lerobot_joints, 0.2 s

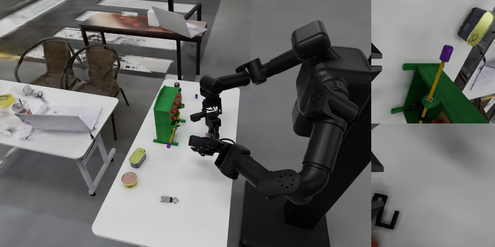R joints -48 -9 51 -66 -57 88 5, 400 6 41, -19 37 -91, 60 -69 -40, 37. L joints -27 61 -60 -111 108 3 27, 477 166 129, 67 -40 -62, 3 -83 56, 10. Camera 330 950 1042, 17 -70 -69, -97 -24 0
{"right_j1.pos": -47.6, "right_j2.pos": -9.1, "right_j3.pos": 50.5, "right_j4.pos": -66.1, "right_j5.pos": -57.3, "right_j6.pos": 87.6, "right_j7.pos": 5.2, "right_grip.pos": 35, "left_j1.pos": -26.9, "left_j2.pos": 60.9, "left_j3.pos": -59.6, "left_j4.pos": -111.5, "left_j5.pos": 107.8, "left_j6.pos": 3.0, "left_j7.pos": 27.1, "left_grip.pos": 9}

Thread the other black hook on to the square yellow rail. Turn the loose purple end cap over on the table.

{"right_j1.pos": -41.5, "right_j2.pos": -10.4, "right_j3.pos": 35.5, "right_j4.pos": -62.8, "right_j5.pos": -87.0, "right_j6.pos": 89.0, "right_j7.pos": -34.7, "right_grip.pos": 36, "left_j1.pos": -30.4, "left_j2.pos": 61.8, "left_j3.pos": -62.1, "left_j4.pos": -111.2, "left_j5.pos": 97.7, "left_j6.pos": 9.0, "left_j7.pos": 25.5, "left_grip.pos": 8}
